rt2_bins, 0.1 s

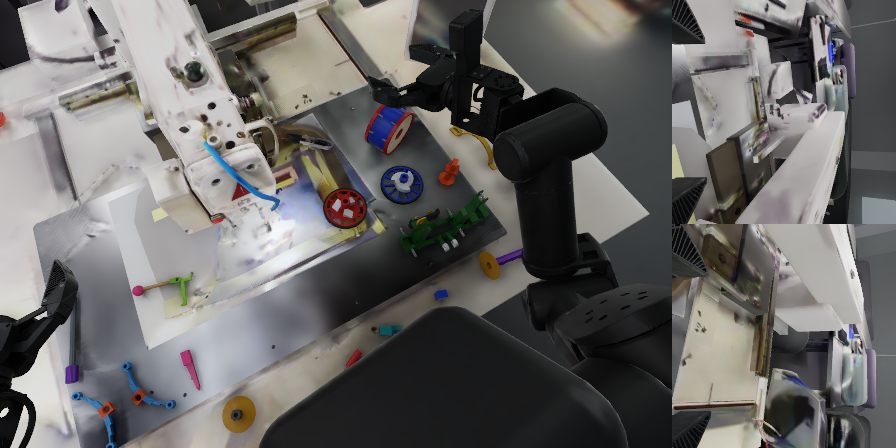R 583 -332 237, 92 25 -31, 26 -97 0, 108. L 481 328 262, 93 -25 -26, -27 -96 -2, 108. Camera 137 14 757, 35 -19 -92, -47 -88 0

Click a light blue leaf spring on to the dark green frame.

0 122 127 126 120 131 131 95 128 128 128 128 128 128 0
